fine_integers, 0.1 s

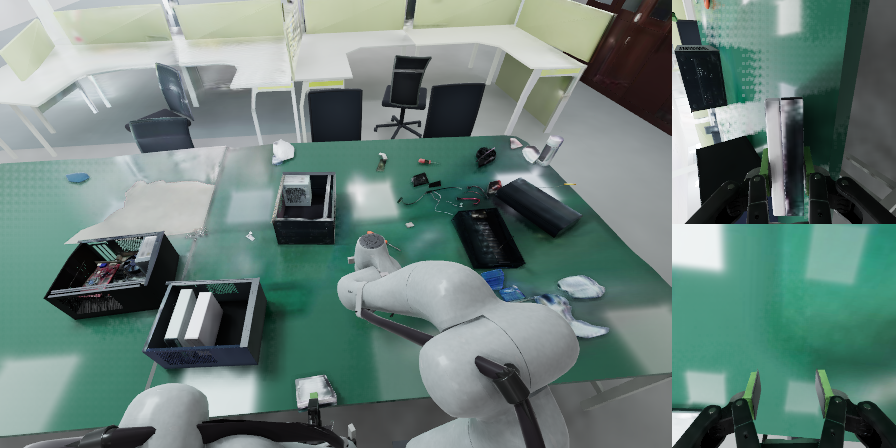R 465 -180 136, 0 0 -100, 15 -99 0, 60. L 187 13 61, 86 0 -51, -51 -2 -86, 32. Camera -45 -58 1095, 69 -3 -73, -7 -100 -2
46531,-18022,13597,31299,2412,-7,5987,18715,1257,6071,-16153,15737,-9169,3224

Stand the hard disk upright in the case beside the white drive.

46534,-18051,13604,31297,2402,-14,5960,18383,1940,6412,-15964,15561,-9070,3
